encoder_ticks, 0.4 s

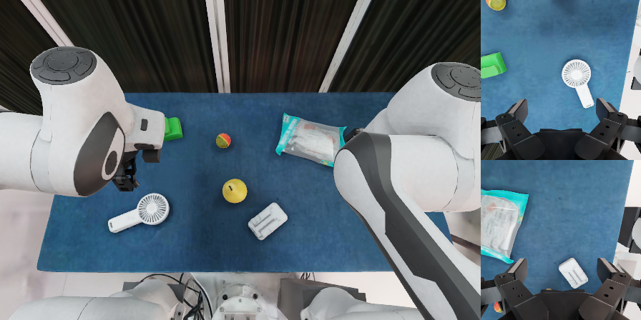R joints 4 -41 -1 -159 2 117 41, 314 -225 262, -3 4 -100, -99 -12 2, 85. L joints 1 -41 -4 -158 3 116 38, 317 252 272, -2 10 -100, -100 -6 1, 85. Camera 112 7 857, 36 2 -93, 4 -100 -1
2090,1586,2040,239,2070,3378,2510,85,2058,1579,2004,250,2084,3363,2481,85

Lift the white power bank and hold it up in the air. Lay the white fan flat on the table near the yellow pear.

2175,1647,2016,165,2140,3488,2399,85,2121,1616,1917,162,2166,3443,2338,85
